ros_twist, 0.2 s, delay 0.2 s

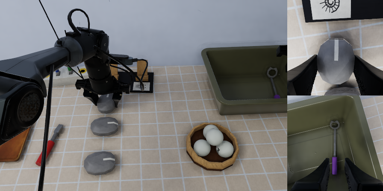R 493 -363 126, 40 -8 -91, -20 -98 0, 27. L 483 142 20, 12 0 -99, -13 -99 -1, 54. Camera 10 27 525, 70 1 -71, -1 -100 -2

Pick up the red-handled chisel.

right_twist: {linear: {x: 0.000, y: 0.000, z: 0.000}, angular: {x: 0.00, y: 0.00, z: 0.00}}
right_gripper: {position: 0.028}
left_twist: {linear: {x: -0.008, y: 0.017, z: 0.001}, angular: {x: 0.16, y: -0.02, z: -1.62}}
left_gripper: {position: 0.042}
